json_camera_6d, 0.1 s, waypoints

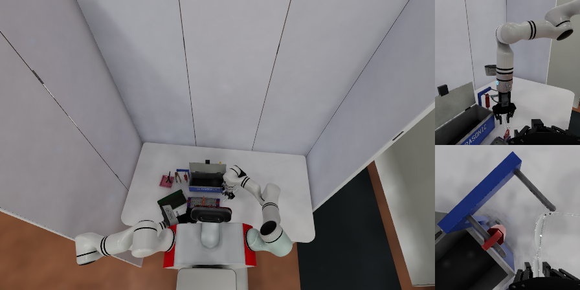R 63 315 1467, -3 53 85, 71 61 -36, 22. L -86 347 1228, 81 -20 54, 49 73 -47, 0. Camera 1447, 1 -54 -84
{"right": {"position": [0.063, 0.315, 1.467], "rotation": [0.708, -0.584, 0.397, 0.705, 0.613, -0.357], "gripper": 0.022}, "left": {"position": [-0.086, 0.347, 1.228], "rotation": [0.305, -0.649, -0.697, 0.494, 0.733, -0.467], "gripper": 0.000}}

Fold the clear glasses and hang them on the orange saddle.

{"right": {"position": [0.063, 0.319, 1.471], "rotation": [0.706, -0.585, 0.398, 0.707, 0.611, -0.356], "gripper": 0.000}, "left": {"position": [-0.085, 0.346, 1.228], "rotation": [0.305, -0.650, -0.696, 0.495, 0.733, -0.467], "gripper": 0.000}}
